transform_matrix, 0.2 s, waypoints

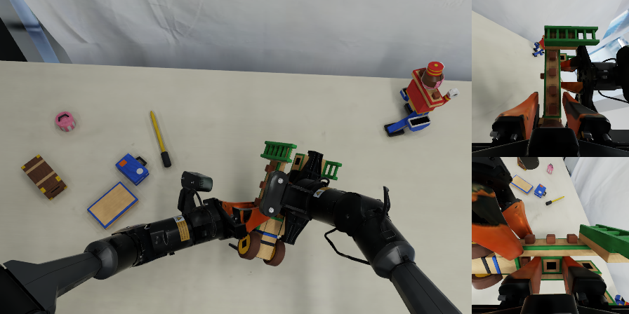R 328 -109 187, 47 46 -76, 88 -28 38, 31. L 290 -65 182, 40 -88 -26, -48 -44 76, 46. Camera -17 -42 989, 46 2 -89, 4 -100 0
right matrix: 0.040 0.882 0.469 0.328 0.845 -0.280 0.455 -0.109 0.533 0.379 -0.756 0.187; gripper: 0.031
left matrix: 0.781 -0.481 0.398 0.290 0.173 -0.445 -0.879 -0.065 0.599 0.756 -0.264 0.182; gripper: 0.046

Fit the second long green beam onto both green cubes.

right gripper: 0.000
left matrix: 0.780 -0.485 0.396 0.289 0.178 -0.435 -0.883 -0.066 0.600 0.759 -0.253 0.184
